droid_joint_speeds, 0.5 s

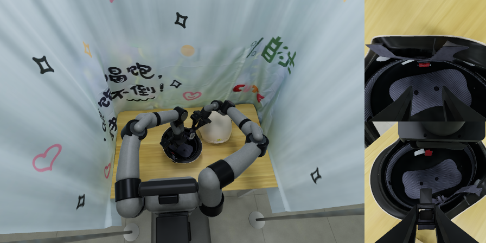R joints -66 52 -72 -80 32 -29 -86, 387 -135 201, -44 55 -71, 78 62 -1, 21. L joints -92 -2 -101 -70 -52 -75 -17, 309 -11 146, -24 23 -94, 78 62 -4, 34. Camera -108 -45 1221, 47 -2 -88, -7 -100 -2

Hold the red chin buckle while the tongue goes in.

[0.00, 0.00, 0.00, 0.00, 0.00, 0.00, 0.00, 1.00, 0.14, -0.02, -0.13, 0.00, -0.03, 0.17, 0.02, 0.62]
